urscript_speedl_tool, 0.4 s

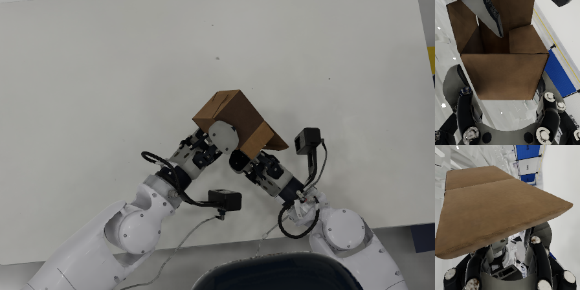R 43 1145 262, -76 -9 65, -16 98 -6, 46. L 1 1094 292, 61 14 78, -49 84 24, 90. Camera 1297, 0 97 23, 100 0 0

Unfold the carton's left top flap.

speedl(in_tool([-0.001, -0.007, 0.044, 0.00, 0.00, 0.00]), a=5) # right
rq_move(155) # right
speedl(in_tool([0.001, 0.000, 0.000, 0.00, 0.00, 0.00]), a=5) # left
rq_move(146) # left
